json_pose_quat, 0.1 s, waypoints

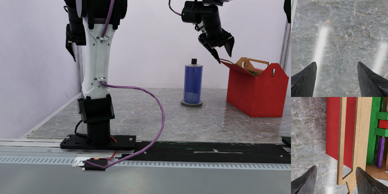R 310 -107 227, 59 -38 -72, 8 -86 51, 42. L 259 424 228, 62 17 -77, 25 -97 -1, 44. Camera -551 157 300, 96 4 -26, 4 -100 0
{"right": {"position": [0.310, -0.107, 0.227], "rotation": [0.242, 0.919, 0.117, 0.288], "gripper": 0.042}, "left": {"position": [0.259, 0.424, 0.228], "rotation": [0.046, -0.933, -0.118, -0.336], "gripper": 0.044}}

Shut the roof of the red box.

{"right": {"position": [0.313, -0.128, 0.211], "rotation": [0.230, 0.920, 0.110, 0.298]}, "left": {"rotation": [0.047, -0.934, -0.115, -0.335]}}
